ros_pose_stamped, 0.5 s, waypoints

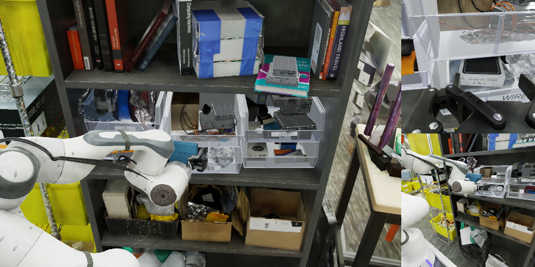R 619 -74 479, 94 -3 -34, -3 -100 -1, 88. Camera -408 -273 1285, 82 12 -56, 15 -99 0
pose: {position: {x: 0.6188, y: -0.0741, z: 0.4791}, orientation: {x: 0.818, y: -0.015, z: 0.575, w: 0.007}}
gripper: {position: 0.0875}

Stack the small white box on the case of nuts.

pose: {position: {x: 0.6595, y: -0.0711, z: 0.4608}, orientation: {x: 0.824, y: -0.007, z: 0.567, w: 0.004}}
gripper: {position: 0.0878}
